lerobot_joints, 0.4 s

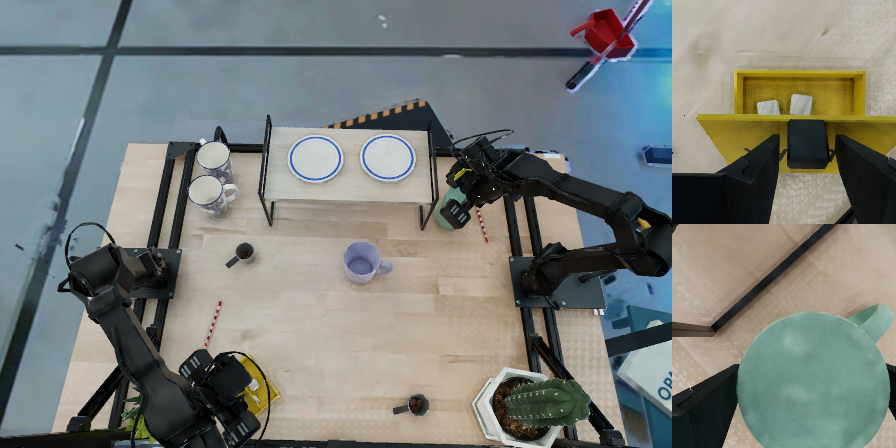R joints -48 73 43 -40 -2 -6, 191 -277 90, 23 25 -94, 75 -66 1, 73. L joints -55 110 88 -70 -19 -99, -259 218 105, 21 -23 -95, -73 -68 0, 29. Camera -289 16 1026, 40 1 -92, 2 -100 0
{"right_j1.pos": -47.5, "right_j2.pos": 73.1, "right_j3.pos": 42.9, "right_j4.pos": -40.0, "right_j5.pos": -2.5, "right_j6.pos": -5.7, "right_grip.pos": 91, "left_j1.pos": -55.0, "left_j2.pos": 110.2, "left_j3.pos": 87.5, "left_j4.pos": -69.6, "left_j5.pos": -18.7, "left_j6.pos": -98.8, "left_grip.pos": 37}

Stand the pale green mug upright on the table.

{"right_j1.pos": -44.7, "right_j2.pos": 68.1, "right_j3.pos": 45.4, "right_j4.pos": -47.6, "right_j5.pos": -1.6, "right_j6.pos": -3.0, "right_grip.pos": 40, "left_j1.pos": -54.1, "left_j2.pos": 107.7, "left_j3.pos": 91.8, "left_j4.pos": -75.9, "left_j5.pos": -18.6, "left_j6.pos": -98.0, "left_grip.pos": 45}
